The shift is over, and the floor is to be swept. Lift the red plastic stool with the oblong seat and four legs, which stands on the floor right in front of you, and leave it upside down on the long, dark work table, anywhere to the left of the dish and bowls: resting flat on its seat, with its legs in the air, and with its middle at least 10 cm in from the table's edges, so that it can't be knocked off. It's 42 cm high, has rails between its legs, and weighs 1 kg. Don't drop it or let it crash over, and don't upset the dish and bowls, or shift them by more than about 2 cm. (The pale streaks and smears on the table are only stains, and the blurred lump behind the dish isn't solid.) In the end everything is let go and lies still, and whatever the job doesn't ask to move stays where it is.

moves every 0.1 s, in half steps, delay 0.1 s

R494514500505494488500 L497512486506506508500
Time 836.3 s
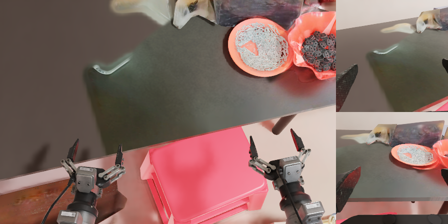C571 R562748326480524595598497521101e586729163 L458752319510528596599499490101e422723159

R490530498511488474500 L491524472509512516500
R484546495511484468500e553488512 L488544461507514522500
R484552493509484468500e553488516 L488544459509514522500
R486550493511484468500 L490544459509516522500
R488550493513484469500 L488546459509516524500
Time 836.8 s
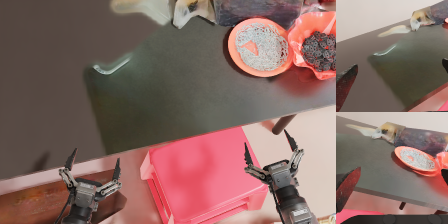C571 R558754325474520595591472531101e595727165 L457757312517520596597516480101e417716156

R490550494511484468500 L490544461509514524500
R490550494511484468500 L494546462509514522500
R492546492513484469500 L496544464509514522500
R494550492513484469500 L496544466507512524500
R496550492513482471500 L498544466507512524500
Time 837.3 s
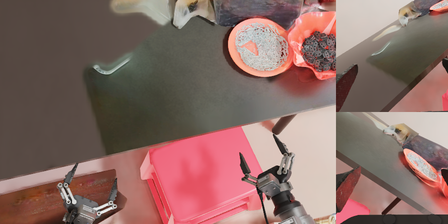C571 R554764323465516592573443537101e601727170 L455766303526515595587538470101e413711155

R498548492513482471500 L501542468509514524500
R502548492513484469500 L503546470509512524500
R500548490513484469500 L505546474509512526500
R502548490513482471500 L509544476507512524500
R504546492513482471500 L509542480507510524500
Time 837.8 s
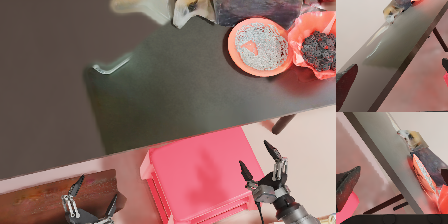C571 R552775320455515588547420538101e606727175 L456776296535514593571560465101e413711155

R508546492513482471500 L513542483509510524500
R508546490513480471500 L515542483509510524500e487508517
R512548493513480471500 L515546485507510526500e481506521
R514546493513482473500 L519548485507514526500
R514546493515480473500e540490546 L521546489507512526500
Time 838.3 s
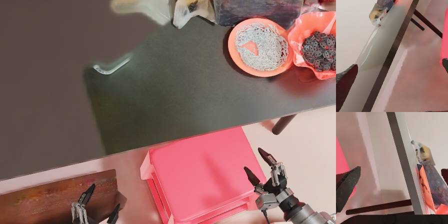C571 R552786318444517581517407531101e612727183 L460786292540515590551578464101e412714158

R516546493515480473500e544486550 L518548493507512526500
R520548493513478471500 L522546495507512524500e495518522
R518546493511478472500 L520548497507510526500e493518524
R524544497511476472500 L524550497507512526500
R526544499513476473500 L524550499507512526500
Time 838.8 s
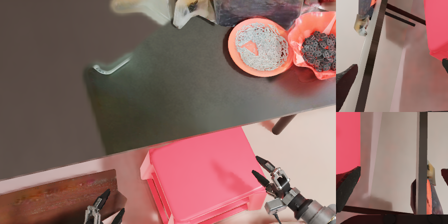C571 R555797315433522571487403519101e620725195 L465798290546520587526590466101e412718162

R532544501513476475500 L524552505507510526500
R532544501509474474500e529486565 L528550505505510526500
R538544504507472474500e529482571 L528550507505510528500
R538540506509472474500 L528550509507510528500
R538542508507472476500 L530552511505512526500
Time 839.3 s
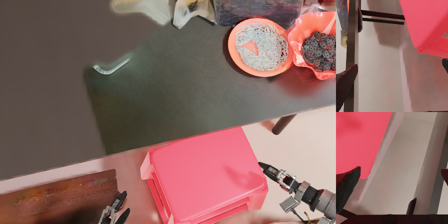C571 R562808314424532556462407502101e625723210 L470810292548527583498595470101e413724168

R538542508505472476500 L532556511505512526500
R542540510501472476500 L529554515505510528500
R540540508501470476500e505488576 L531556513505510528500
R538540508501472478500 L531548513505510524500
R534538504499478480500 L526544511503508520500
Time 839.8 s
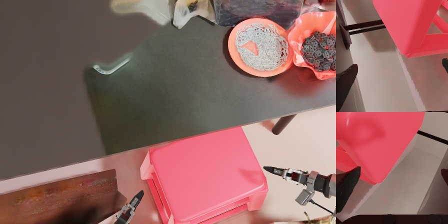C571 R570819314419547535445417486101e626722226 L477823295549535580471593476101e417731174

R526532503499484484500 L522536511501506518500
R514526501498486490500 L518530509501506514500
R510522498498488492500 L516522507502504510500
R510520498498492492500 L510520504502504510500
R510514498500494494500 L510516504500504508500
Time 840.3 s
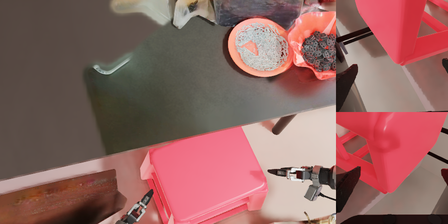C571 R576826313422557523438424478101e624721237 L482830298548540578458588480101e420735179

R506514496500492496500 L508514504500502506500
R504514496498492496500 L508512504502502506500
R506514498498494494500 L510514502502502508500
R506512498500496496500 L508514502500502506500
R502506500 L506508500
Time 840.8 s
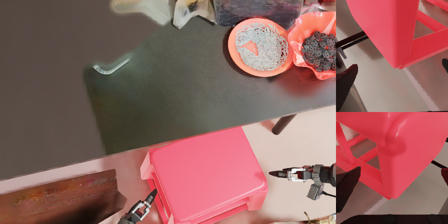C571 R578830312423561518436428475101e622721241 L484834299547543578451586482101e421736181

Re502494510 L502504500
Re504492508
R504504496
R504502498
hold
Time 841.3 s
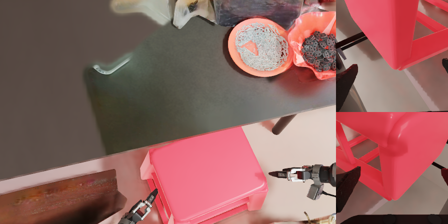C571 R578830312423561518436428474101e622721242 L484834299546543577451585482101e421736182

hold
hold
hold
hold
hold
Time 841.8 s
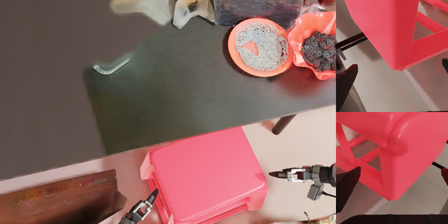C571 R578830312423561518436427475101e622721242 L484834299547543577451585482101e422737182

hold
R480516503 L513514523
R462530506 L528528545
R458530504 L528524545
R460530504500500498500 L524524543
R466532506 L522528541
R458526504502500502500 L524524541
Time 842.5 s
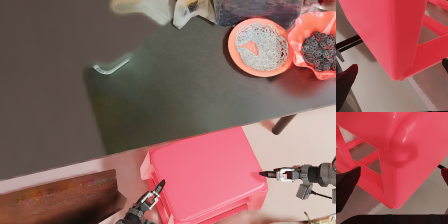C571 R570837314424562518435428474101e617725244 L490840308547543577451585482101e428742190

R474518503 L513514525
R484518501 L511512521
R482516503 L511512521
R474514503 L513510521
R480512503 L509508516e499504526
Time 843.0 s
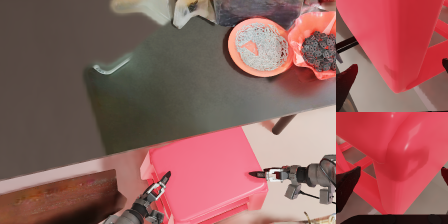C571 R564841315424562519436428474101e612728246 L494844315547543577451585482101e433745197

R486512501 L507508512e495502524
R488510501 L505506512
R488510501 L501508512
R486510501 L505506512
R488508499 L506504510
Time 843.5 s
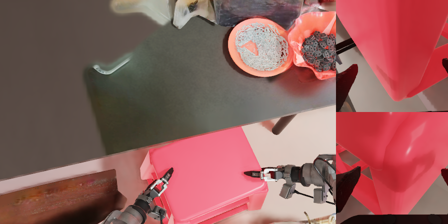C571 R561844315424562519436428474101e609730248 L496846318547544577451585482101e433746202

R492504500500500500460 L502500506502500500460
R496502500500500500460 L500498504502500500460
R496500500500500500460 L500498502500500500460
R500506500500500498460 L500498502500500500460
R498506500500500498460 L498502500500498500460
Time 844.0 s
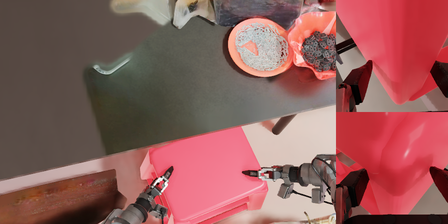C571 R560844316423561519436428474078e608730248 L496846319547543577451585482068e434747203

R498506500500500498460 L498502500500498500460
R500506498 L498502500500500500460e492498506
R500506498 Le492498506
R500506498
R500504498
